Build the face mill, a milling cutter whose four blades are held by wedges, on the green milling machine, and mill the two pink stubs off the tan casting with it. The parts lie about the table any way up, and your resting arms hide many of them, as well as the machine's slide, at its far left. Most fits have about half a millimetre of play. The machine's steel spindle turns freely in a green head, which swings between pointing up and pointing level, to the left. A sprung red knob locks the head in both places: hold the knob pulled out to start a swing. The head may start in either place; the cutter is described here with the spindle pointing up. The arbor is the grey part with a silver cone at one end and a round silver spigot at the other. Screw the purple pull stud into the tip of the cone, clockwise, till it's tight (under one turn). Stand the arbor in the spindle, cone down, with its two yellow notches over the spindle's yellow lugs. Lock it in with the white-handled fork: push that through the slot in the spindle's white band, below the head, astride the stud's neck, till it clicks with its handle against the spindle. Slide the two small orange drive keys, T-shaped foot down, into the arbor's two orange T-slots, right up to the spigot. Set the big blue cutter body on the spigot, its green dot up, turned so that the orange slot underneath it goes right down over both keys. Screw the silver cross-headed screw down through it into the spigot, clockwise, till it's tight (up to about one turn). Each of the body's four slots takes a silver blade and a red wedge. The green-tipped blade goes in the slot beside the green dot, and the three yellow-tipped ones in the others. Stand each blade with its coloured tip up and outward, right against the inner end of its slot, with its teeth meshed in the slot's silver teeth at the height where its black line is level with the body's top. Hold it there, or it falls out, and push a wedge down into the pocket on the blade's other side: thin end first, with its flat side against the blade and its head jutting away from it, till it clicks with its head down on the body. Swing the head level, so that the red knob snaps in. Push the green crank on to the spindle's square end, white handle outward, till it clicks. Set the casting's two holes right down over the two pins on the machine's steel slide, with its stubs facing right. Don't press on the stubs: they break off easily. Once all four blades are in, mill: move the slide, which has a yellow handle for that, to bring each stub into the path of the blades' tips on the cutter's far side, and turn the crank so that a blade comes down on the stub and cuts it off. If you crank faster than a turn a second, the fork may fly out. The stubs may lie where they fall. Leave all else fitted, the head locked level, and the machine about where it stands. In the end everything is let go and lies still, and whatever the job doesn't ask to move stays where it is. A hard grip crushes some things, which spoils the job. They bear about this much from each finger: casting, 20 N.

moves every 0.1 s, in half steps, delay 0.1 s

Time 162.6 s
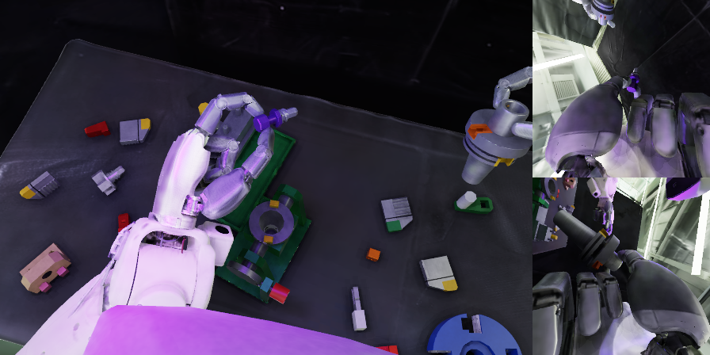C566 R570603315402509483513464407028e608595220 L500612316588496547453488588015e409645227

R482480510495500522490 Le516510482
R487486507495500515490
R484494510494500520490
R478496513494500528490
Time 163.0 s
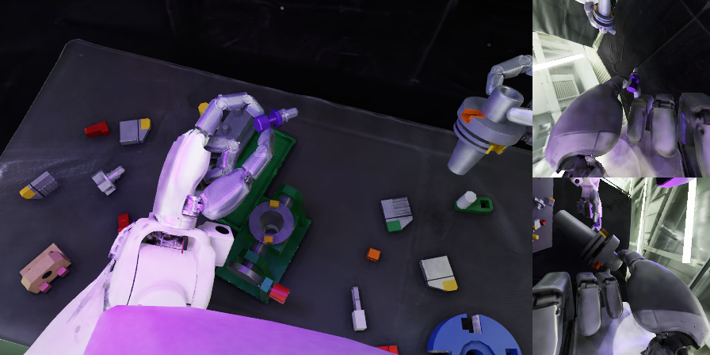C566 R567600317402494483518463409028e607596222 L500612316588496547453488588015e411646225

R480500511495500522490
R482504510495502522490
R480510513494502526490e492510512 Le513508485
R480512511495500524490e491508514 Le515508484
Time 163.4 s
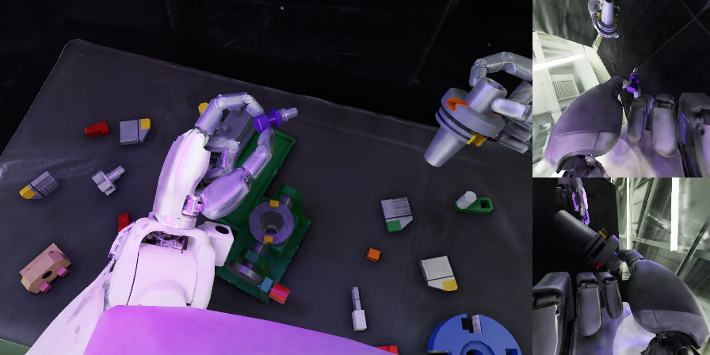C566 R563601320404475485524462411028e605600224 L500612316588496547453488588015e411647225

R480508511495500522490
R480512513493500524490
R480514511493500524490
R480514511493502524490
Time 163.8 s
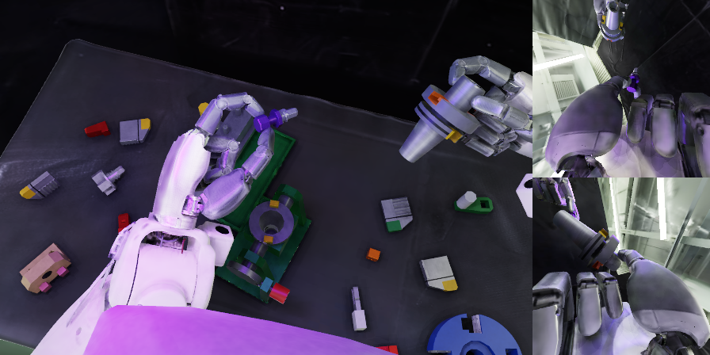C566 R559603322410458487530463412028e603603227 L500612316588496547453488588015e413647224

R478514513494502526490
R480512511495500524490 Le513506487
R480512511495500524490 Le513506487
R480512513494500526490e477538509
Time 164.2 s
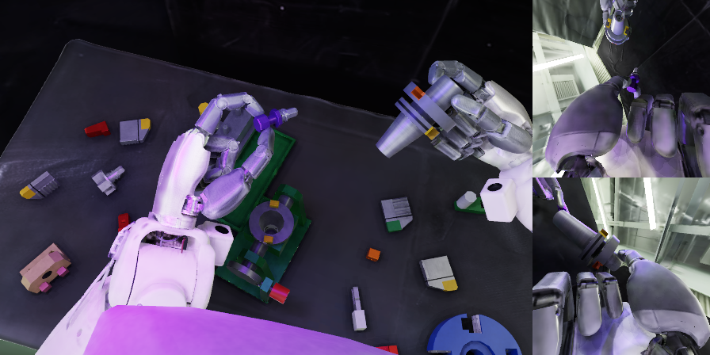C566 R554607325419442490536465414028e599608229 L500612316588496547453488588015e414648222

R480514511493500524490e475540508
R480514511493500524490
R478514513494502526490
R480514511495502526490
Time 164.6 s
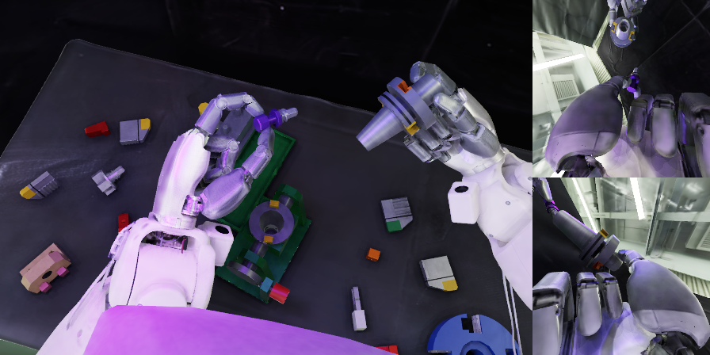C566 R550610327432427494542468415028e594615231 L500612316588496547453488588015e415648222

R480514511495500524490 Le512504489
R480512511493500524490 Le511504487
R480512511493500524490e466538504
R480512511495500524490e464540502
